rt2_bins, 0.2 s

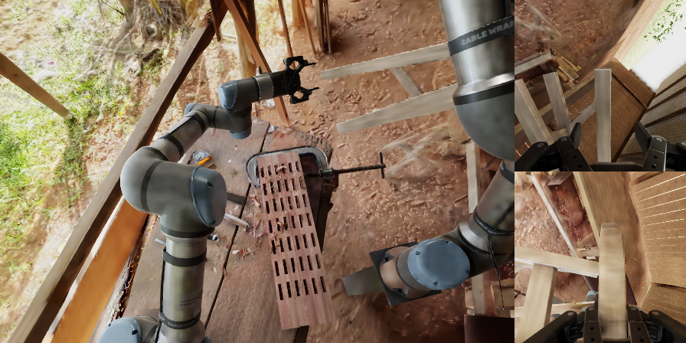R 401 -585 541, -61 -41 -67, -58 -35 74, 28. L 625 -283 281, 17 -97 -19, 72 -2 70, 74. Camera 3 0 958, 44 -3 -90, -22 -97 -8

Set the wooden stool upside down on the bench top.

0 128 128 128 128 128 128 255 131 106 121 125 129 129 38
